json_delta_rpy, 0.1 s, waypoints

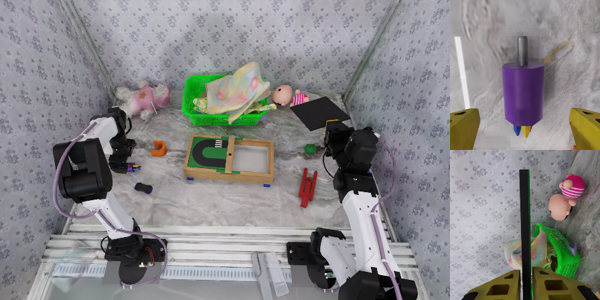R 333 -321 276, 98 3 -20, -19 -14 -97, 6. L 310 401 59, 0 17 -99, 100 0 0, 70. Camera -171 -8 869, 56 2 -83, 3 -100 -1

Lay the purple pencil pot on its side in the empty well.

{"right": {"position": {"x": 0.4, "y": 0.0, "z": -0.6}, "rotation": {"roll": -0.1, "pitch": 0.1, "yaw": 0.3}, "grip": 0.00}, "left": {"position": {"x": -0.9, "y": 3.2, "z": -23.1}, "rotation": {"roll": 0.3, "pitch": 0.1, "yaw": 0.6}}}
